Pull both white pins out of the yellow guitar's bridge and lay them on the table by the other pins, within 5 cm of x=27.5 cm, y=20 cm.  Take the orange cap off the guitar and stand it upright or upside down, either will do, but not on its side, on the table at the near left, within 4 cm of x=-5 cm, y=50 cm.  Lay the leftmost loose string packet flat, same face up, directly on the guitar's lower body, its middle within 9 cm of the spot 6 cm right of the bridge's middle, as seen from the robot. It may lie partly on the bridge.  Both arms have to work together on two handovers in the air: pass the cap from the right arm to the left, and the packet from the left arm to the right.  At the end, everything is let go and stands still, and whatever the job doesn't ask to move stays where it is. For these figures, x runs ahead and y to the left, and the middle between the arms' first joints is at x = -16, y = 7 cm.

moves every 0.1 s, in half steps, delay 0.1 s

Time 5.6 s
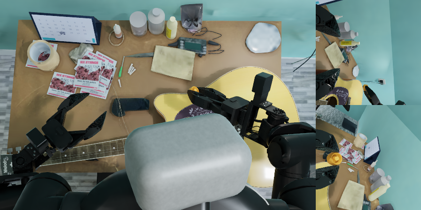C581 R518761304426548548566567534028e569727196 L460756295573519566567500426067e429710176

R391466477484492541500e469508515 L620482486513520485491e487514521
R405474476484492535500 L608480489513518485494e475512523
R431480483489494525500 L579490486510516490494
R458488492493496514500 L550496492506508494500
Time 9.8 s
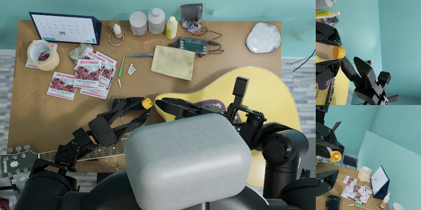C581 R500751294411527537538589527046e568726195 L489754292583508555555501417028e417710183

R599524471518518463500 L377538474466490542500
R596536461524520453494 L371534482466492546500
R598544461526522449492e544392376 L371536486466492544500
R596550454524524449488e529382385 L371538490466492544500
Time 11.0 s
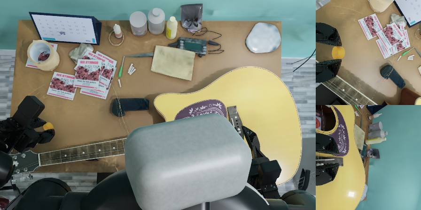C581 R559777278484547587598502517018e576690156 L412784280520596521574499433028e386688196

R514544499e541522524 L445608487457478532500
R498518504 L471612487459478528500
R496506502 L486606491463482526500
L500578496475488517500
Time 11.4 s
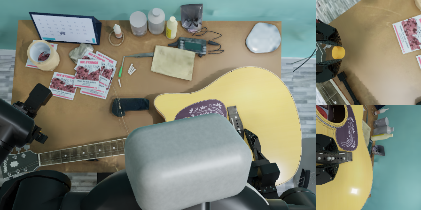C581 R562785278485548587599500517017e581694160 L400805275496600492584499446028e386701220

Re526498509 L492546500484492511500
Re526498509 L490520504494496506500
R496498502 L498506502
hold
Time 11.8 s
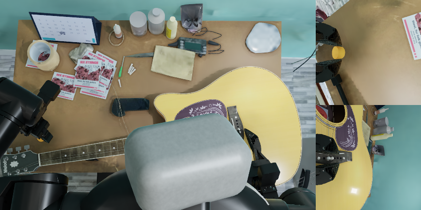C581 R562784278486548587599500517017e583694160 L400814275490598482587500451028e389706233

hold
hold
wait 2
R500502500 L498504494494498502500
R500504502 L500508490488496507500
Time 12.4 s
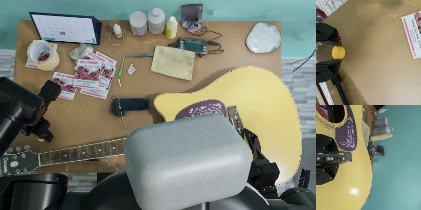C581 R562784278485547587599500517017e583694161 L400814274490598481587499451028e390706235

R498510504500502500500 L493512488484496511500
R498514506 L493514486481496513500
R498516506e507514512 L493516484479496513500
R498516506500502500500e509514514 L495516486479494513500
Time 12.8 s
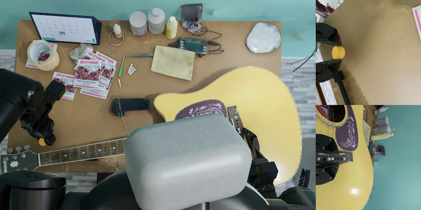C581 R561786279486547587599500516017e583696162 L400816271484594469589500454028e392706246

R496514504 L497516484480496511500
R496512502 L495516482480498511500
R500510502 L495514480482498509500
R500508500 L493512482482500509500
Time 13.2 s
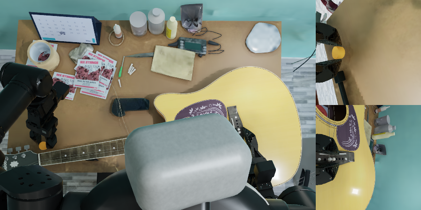C581 R561789279487547587599500515017e584698163 L399820267479587456590500457028e398707258

R500506500 L491512486490500504500
R500506500e510504508 L496514492
R498504500500500500494e510504506 L494508494498500502514
R498502500500500500494 L498502496498500502509e500494510
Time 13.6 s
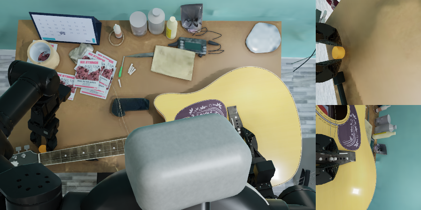C581 R561790280487547587599500515016e584699164 L398822265476584450590500457029e403708263

R498500500500500500492 L504500500500500500506e498492508
R500500500500500500493 L494500502
R500500500500500500494 L496500500
R500500500500500500495
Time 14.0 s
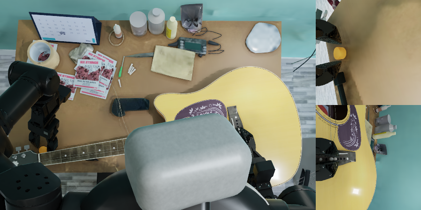C581 R561790280487547587599500515006e585699164 L398822264476583450590500457036e402707264

R500500500500500500495
R500500500500500500495
R500500500500500500504 L505490512506500496500
L509478520514500493500
L511470528524504489500
L515468531531506483500
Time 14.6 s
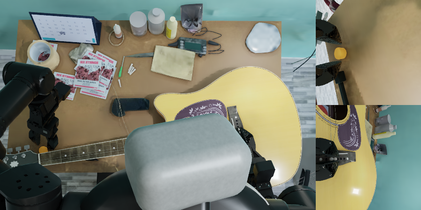C581 R561790280487547587599500515006e585699164 L400819267478587456590501456036e397703260

L516464535539508478500e411416444
L514458535543510478500e413402440
L509426528539524476500
L513400527535536472500
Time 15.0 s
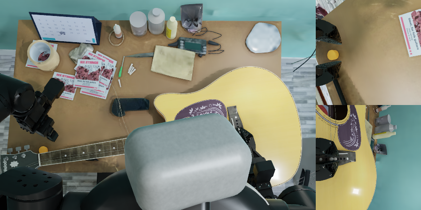C581 R561790280487547587599500515006e585699164 L403811276491598484587500450036e381687249

L512384534533538472500
L511382528531538475500
L505414512521528483500
L500448498512516491500
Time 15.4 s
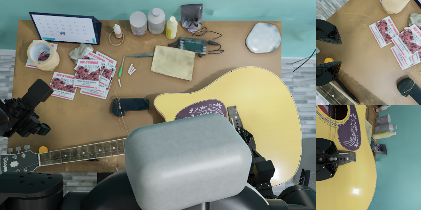C581 R561790280487547587599500515006e585699164 L406789285509599509571500430036e372661238

L502480494504508496500
L500494492
L502502492
L502502494
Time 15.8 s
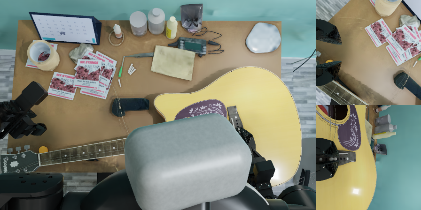C581 R561790280487547587599500515006e585699164 L406785285512598512567501426036e371654235

L502502494
L502502496
L502502496
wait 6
R500496502
R500492502
R500488504
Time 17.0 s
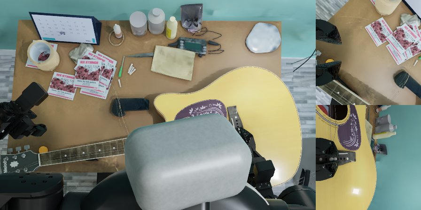C581 R561790280487548587599500515006e585699164 L406785285513598512567500426036e371654235

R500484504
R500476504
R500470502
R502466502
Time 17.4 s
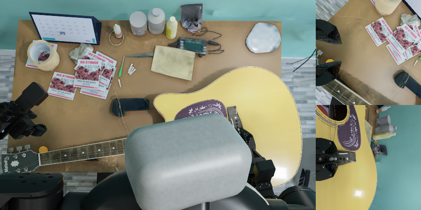C581 R560788279486549586599500515006e586697163 L406785285513598512567500426036e371654235

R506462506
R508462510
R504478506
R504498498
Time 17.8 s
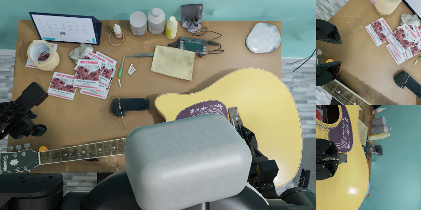C581 R561782280486547587599500515003e587694162 L406785285513598512567500426036e371654235

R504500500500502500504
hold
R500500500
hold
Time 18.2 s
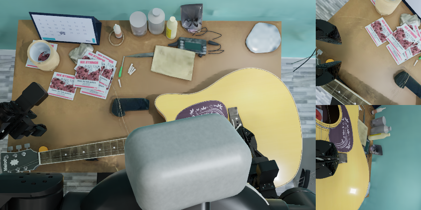C581 R561782280487547587599500515000e587694162 L406785285513598512567500426036e371654235

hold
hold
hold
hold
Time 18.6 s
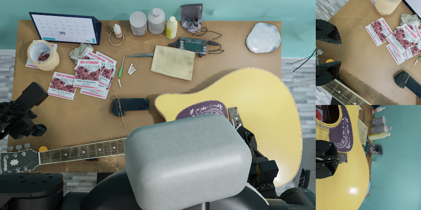C581 R561782280487547587599500514000e587694162 L406785285513598512567500426036e371654235

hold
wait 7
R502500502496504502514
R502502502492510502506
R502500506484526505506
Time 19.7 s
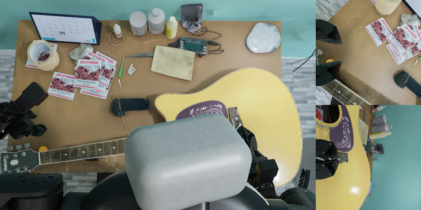C581 R561783280489549586599501512005e585694161 L406785285513598512567500426036e371654235

R502502506478538507500
R496496510474548509505
R501500512470552511505
R497492522472554511508e441556527
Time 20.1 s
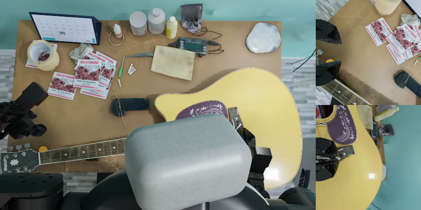C581 R563786279511565575598504482008e575697160 L406785285513598512567500426036e371654235

R501492522472554509506e440570545
R495492524476546509508
R497494524478544509506
R503496518486532507505e478552553
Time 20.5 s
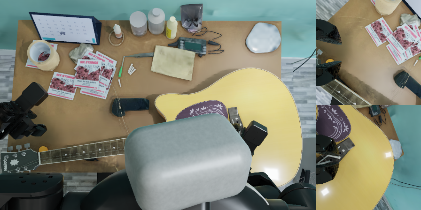C581 R563786280531581550584501446016e561708167 L406785285513598512567500426036e371654235

R503494520494518504500e508534538
R502500506496506500500
R500500506
hold
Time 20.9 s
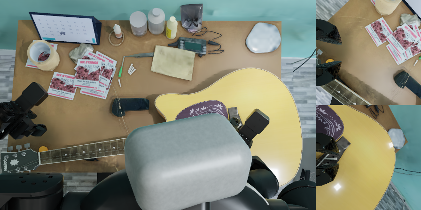C581 R563785282534584542577500436020e559715174 L406785285513598512567500426036e371654235

hold
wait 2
R502514504500500500494
R502528506500502500494
R502528504498502500495
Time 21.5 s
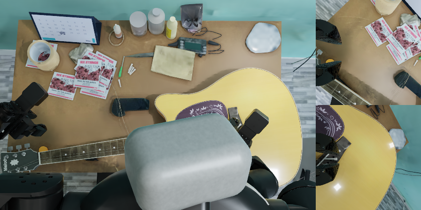C581 R563788283534584542577500436017e560715174 L406785285513598512567500426036e371654235

R500522502e545510514
R502512502500500500492e547508510
R500506502500496498495
R496500500500498500494
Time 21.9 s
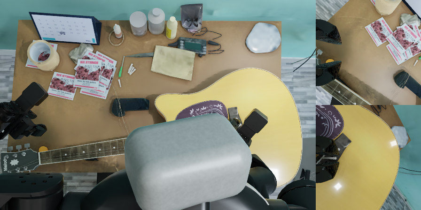C581 R564791283535584541577500436010e564716176 L406785285513598512567500426036e371654235

R498500500500500500495
R498500500500500500495
R498500500500500500495
R498500500500500500495
R498500500500500500504
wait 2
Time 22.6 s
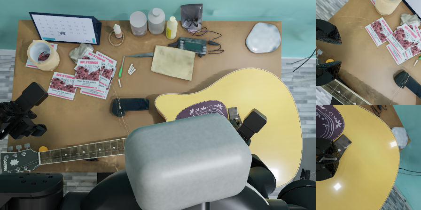C581 R564791283535584542577500436006e565717176 L406785285513598512567500426036e371654235

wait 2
R500486500
R500472500
R499446516e529508517
R497428528e534520532
R480440553504474502500
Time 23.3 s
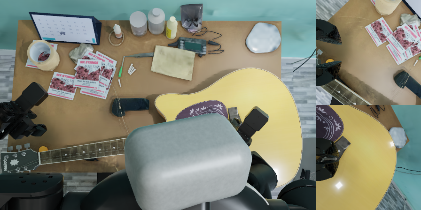C581 R563784284535585540577499436006e568717178 L406785285513598512567500426036e371654235

R465464564504448504500
R465480572502438500500
R460482582504436500500
R444488587504434502500e577520613
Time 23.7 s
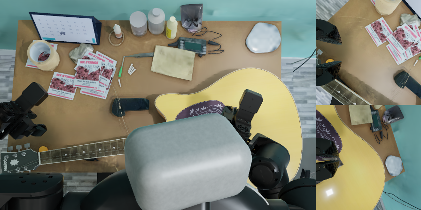C581 R554778295515585550595502468006e580722191 L406785285513598512567500426036e371654235

R436490583504432502500e566514625
R414494580504440500500
R400498579504450500500
R381504570502458502500
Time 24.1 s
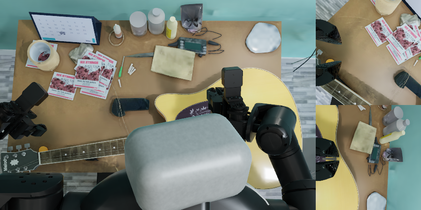C581 R538778311491585552599503513006e589726214 L406785285513598512567500426036e371654235

R381506564502466502500
R372508556500468502500
R374508552500468500500
R374510550502468502500
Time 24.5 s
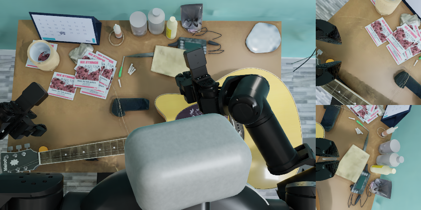C581 R513780322477585548593505537006e582727237 L406785285513598512567500426036e371654235

R378514550502468502500e459474604
R388540545500470500500e460468598
R398560545502472498500
R435596527502482496500
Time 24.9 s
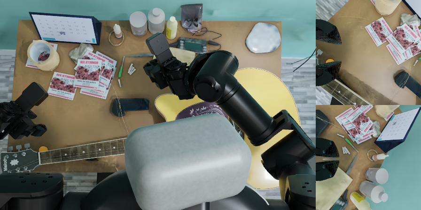C581 R488786332465584542582506556006e572723255 L406785285513598512567500426036e371654235

R463618516500494498500
R490630498
R498618496
R504584496
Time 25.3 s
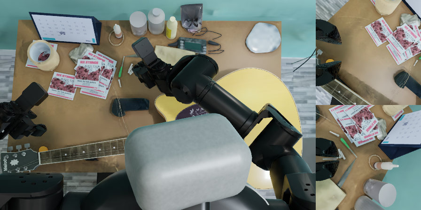C581 R480808336463583541580506560006e564722261 L406785285513598512567500426036e371654235

R504554496
R500522500
R500506500
hold
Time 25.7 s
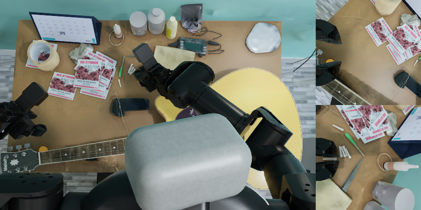C581 R481818335464584540580505560006e559722261 L406785285513598512567500426036e371654235

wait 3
R498514502
R496528504
R498530498
R500524498
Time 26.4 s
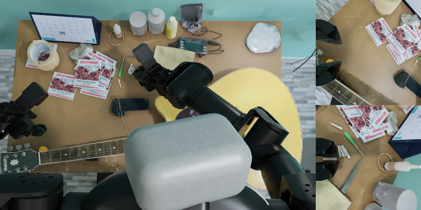C581 R480821336463584541580506560006e557721261 L406785285513598512567500426036e371654235

R502512500500500500514
R502504500500500498505
R502504498
R504504498
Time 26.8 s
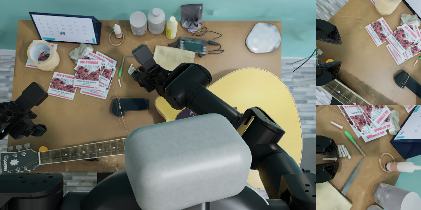C581 R479823336463584541579505560012e555721261 L406785285513598512567500426036e371654235

R504504498
R502502498
R502502498
R504504498
R504504498
R504504498
R504504498
R504504498
R502502496
R502502496
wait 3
R502486498
R502472498
R498432504
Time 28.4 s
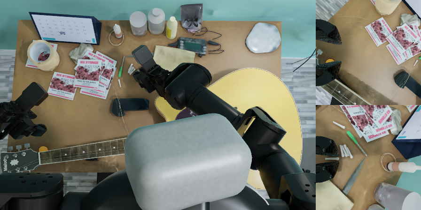C581 R480822335465585540579505561011e557721261 L406785285513598512567500426036e371654235

R496400506
R496370508
R502356506
R532364495504504506500
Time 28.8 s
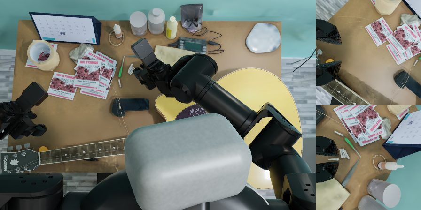C581 R482803334465585539579504561011e565722260 L406785285513598512567500426036e371654235

R559378485504510504500
R597422467502516502500
R608446461502520504500e581514430
R628476452500522500505e586508418
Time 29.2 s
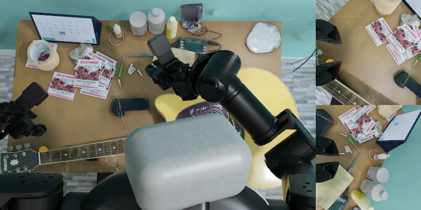C581 R496783329467584543584505554011e577723253 L406785285513598512567500426036e371654235

R626478452502522500505
R628482446500522500506
R628484444500522500500
R625486440502524498505
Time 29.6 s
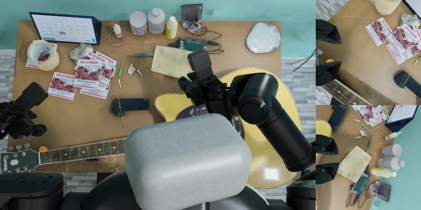C581 R522779318475584547591504541016e595722234 L406785285513598512567500426036e371654235

R621488430502524498500
R608494413500536498500
R602498401500548498500e515460345
R579508380498552498500e482458329
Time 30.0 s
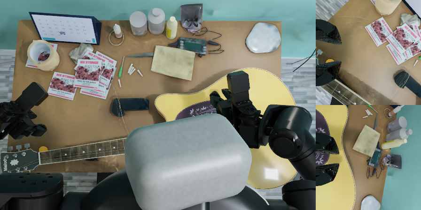C581 R546777304488584553598502519020e607714211 L406785285513598512567500426036e371654235

R572510371498558498500
R550526380496546500500
R541540394496536498500
R523542435498520500500
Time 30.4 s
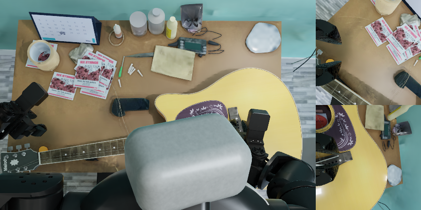C581 R560780282509583554599500483020e603705182 L406785285513598512567500426036e371654235

R504544462496506502500
R506524492e487500489
R500508498e490502492
hold
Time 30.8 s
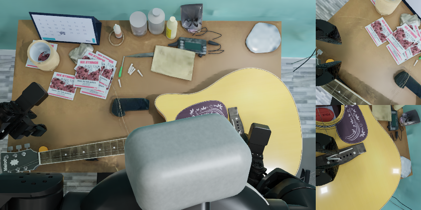C581 R562786275512584552598500478020e599701175 L406785285513598512567500426036e371654235

R502496504
R502498504
R502498504
R502496504
R502496504
R502498506
R502498506
R502496506
R502496506
R502498506
R504506508502500502494
R504514508502502502494
R506518508502502502492
